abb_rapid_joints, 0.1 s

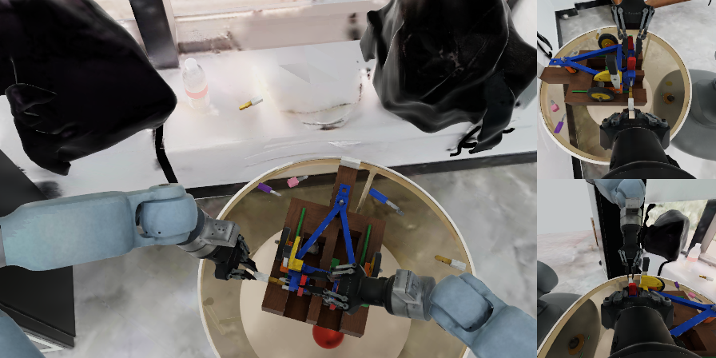R joints -145 -43 86 103 65 8 -31, 374 45 196, -10 86 -50, 99 11 0, 19. L joints -36 -21 85 -116 -46 30 37, 362 145 136, 5 -48 -88, -99 -12 1, 14. Camera 129 17 1232, 37 15 -92, 39 -92 0
T_ROB_R: MoveAbsJ [-144.8,-43.3,85.9,103.1,65.2,8.2,-31.3], vmax, fine, tool0;
T_ROB_R: g_MoveTo 19.0;
T_ROB_L: MoveAbsJ [-35.8,-20.9,85.2,-115.9,-45.7,30.4,37.2], vmax, fine, tool0;
T_ROB_L: g_MoveTo 13.6;

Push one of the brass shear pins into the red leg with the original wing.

T_ROB_R: g_MoveTo 15.1;
T_ROB_L: MoveAbsJ [-36.1,-20.7,85.2,-116.0,-45.7,30.4,37.4], vmax, fine, tool0;
T_ROB_L: g_MoveTo 0.0;
